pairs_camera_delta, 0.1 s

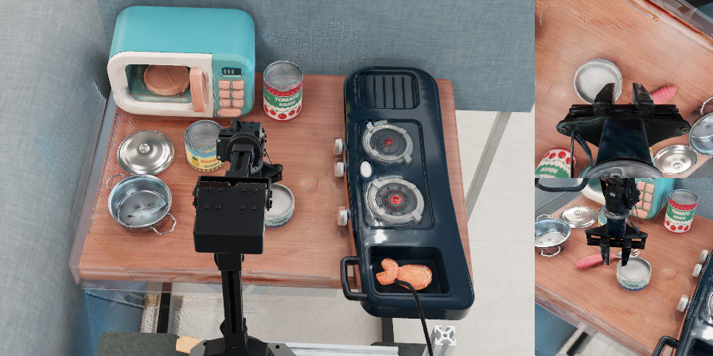R -24 32 1239, 1 56 83, -91 35 -22, 22. Camera 1102, 0 -56 -83

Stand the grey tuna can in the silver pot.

position x=+5 y=+1 z=+0 rotation rx=+0.1 ry=-0.1 rz=+0.4 grip=+1
